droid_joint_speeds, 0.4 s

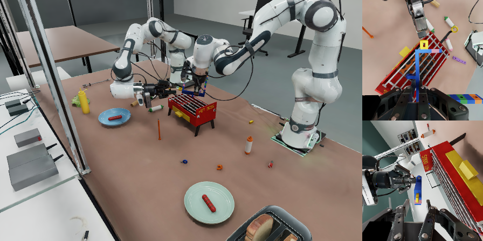R joints 5 57 30 -76 50 79 -13, 405 -41 239, -83 56 -1, -21 -32 -92, 43. L joints -24 3 -23 -125 -28 131 21, 330 67 232, -20 -32 -92, -72 -59 36, 8. Camera 1126 908 806, -53 -65 -55, -78 63 0

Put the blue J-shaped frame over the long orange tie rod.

[0.01, -0.06, 0.02, -0.10, 0.02, 0.07, -0.04, 0.50, 0.00, 0.00, 0.00, 0.00, 0.00, 0.00, 0.00, 1.00]
